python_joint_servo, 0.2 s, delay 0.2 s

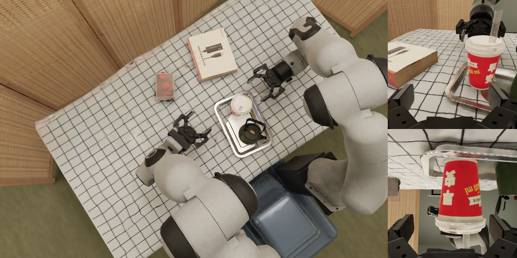R joints 17 41 -40 -126 79 77 -33, 444 -195 95, -1 96 -27, -100 -1 -2, 85. L joints -14 28 17 -139 -100 99 119, 463 58 103, 21 -95 -24, -98 -22 0, 85. Camera 318 198 1198, 12 -9 -99, -55 -83 0
right.servo_j([0.305, 0.723, -0.704, -2.197, 1.375, 1.340, -0.570])
right.gripper.move(0.085)
left.servo_j([-0.241, 0.485, 0.293, -2.427, -1.738, 1.726, 2.080])
left.gripper.move(0.085)

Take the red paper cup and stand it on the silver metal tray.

right.servo_j([0.305, 0.715, -0.727, -2.185, 1.317, 1.318, -0.557])
